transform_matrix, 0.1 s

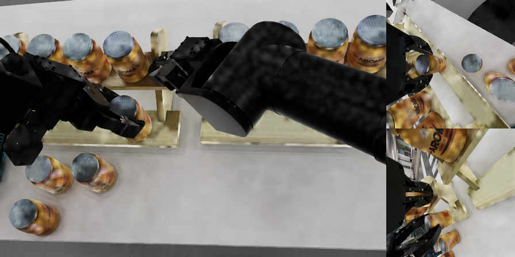R 554 22 153, 43 58 -69, -80 60 0, 0. L 472 85 128, 23 -25 -94, 73 69 0, 65. Camera 158 -192 853, 35 19 -92, 4 -98 -19
right matrix: -0.414 -0.800 0.435 0.554 -0.552 0.600 0.579 0.022 -0.724 -0.001 -0.690 0.153; gripper: 0.000
left matrix: -0.645 0.728 0.230 0.472 0.684 0.685 -0.250 0.085 -0.340 -0.004 -0.941 0.128; gripper: 0.065

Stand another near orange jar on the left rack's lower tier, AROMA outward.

right matrix: -0.426 -0.802 0.419 0.548 -0.568 0.597 0.566 0.019 -0.704 0.003 -0.710 0.143
left matrix: -0.648 0.725 0.232 0.475 0.681 0.688 -0.250 0.084 -0.341 -0.004 -0.940 0.119; gripper: 0.052
